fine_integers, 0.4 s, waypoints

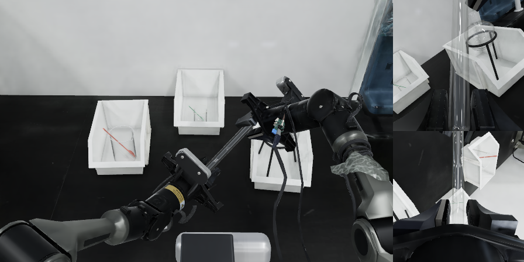R 489 -102 251, 46 60 -65, 14 67 72, 20. L 432 -17 182, 80 -57 -19, -60 -72 -36, 18. Camera -193 -2 843, 75 1 -66, 2 -100 0
48928,-10238,25110,4505,25089,10377,1989,43175,-1696,18237,20352,-11066,18924,1771

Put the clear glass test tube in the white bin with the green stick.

49130,-10284,25010,4457,25053,10358,3002,43193,-1653,18105,20355,-11069,18916,991
